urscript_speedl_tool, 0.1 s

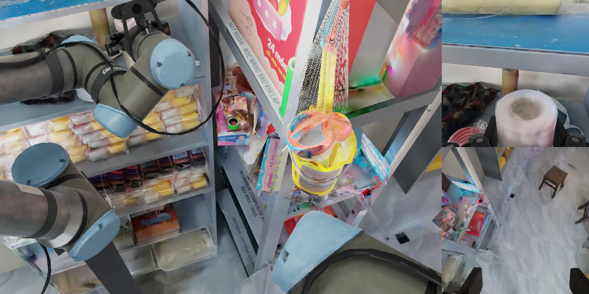R 349 540 194, 35 89 30, 65 0 -76, 88. L -208 623 749, -42 41 81, 88 -3 47, 54. Camera 1197, 0 82 57, 100 0 0

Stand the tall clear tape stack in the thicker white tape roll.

speedl(in_tool([0.000, 0.000, 0.000, 0.00, 0.00, 0.00]), a=5) # right
rq_move(0) # right
speedl(in_tool([0.063, -0.141, 0.055, 0.09, 0.21, -0.02]), a=5) # left
rq_move(214) # left
